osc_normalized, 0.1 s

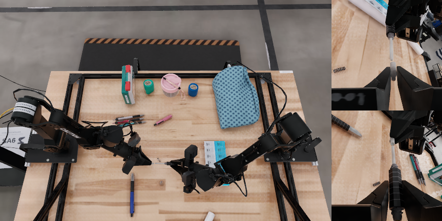R -86 -14 90, 36 86 -38, 74 -2 67, 13. L -80 84 94, -34 -86 -39, -76 1 65, 5. Camera -305 5 1044, 43 1 -90, 0 -100 -1

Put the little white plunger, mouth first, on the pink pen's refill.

[0.000, 0.000, 0.000, 0.000, 0.000, 0.000, 1.00, 0.002, -0.014, -0.001, 0.000, 0.000, 0.000, 1.00]
